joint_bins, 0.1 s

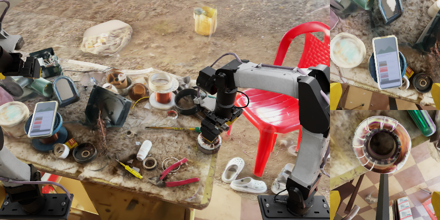R joints 43 101 79 -70 0 -2, 227 -184 115, -1 -1 -100, 72 -70 0, 94. L joints 14 77 97 -84 6 11, 272 449 312, 45 0 -89, 2 -100 1, 94. Camera -386 -3 830, 70 1 -71, 1 -100 0

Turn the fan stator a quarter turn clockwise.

129 129 121 138 128 129 255 128 128 128 128 128 128 255
